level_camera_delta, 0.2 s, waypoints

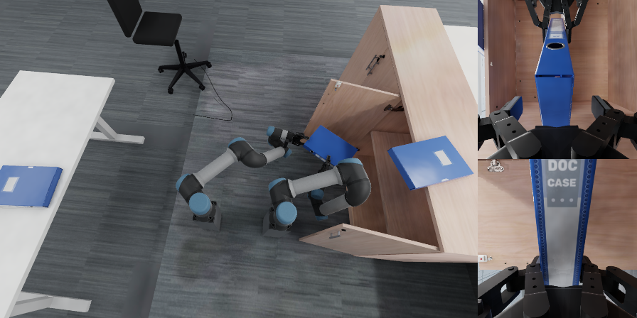R 628 1419 650, 39 0 92, 0 100 0, 36. L 502 1419 790, 94 0 -33, 0 100 0, 85. Camera 1855, 0 91 42, 100 0 0

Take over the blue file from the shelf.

R500500500500500500464 L507501498500500500500
